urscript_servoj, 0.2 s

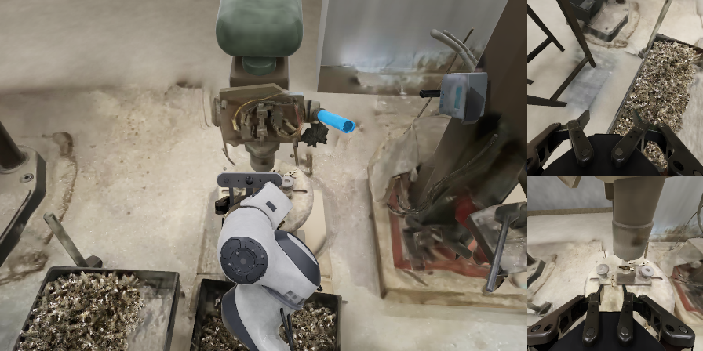R joints -43 -46 63 -114 4 129 48, 528 -195 542, 72 -31 -62, -40 -92 0, 39. L joints 6 -65 6 -163 1 125 7, 342 535 372, 45 -1 -89, 3 -100 2, 88. Camera 15 -9 1259, 60 -26 -76, -40 -92 0
servoj([-0.7425, -0.8029, 1.0946, -1.9916, 0.0771, 2.2500, 0.8379]) # right
rq_move(140) # right
servoj([0.0965, -1.1269, 0.1011, -2.8482, 0.0223, 2.1758, 0.1198]) # left
rq_move(0) # left

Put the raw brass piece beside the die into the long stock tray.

servoj([-0.7511, -0.8004, 1.1174, -2.0086, 0.0772, 2.2722, 0.8435]) # right
rq_move(138) # right
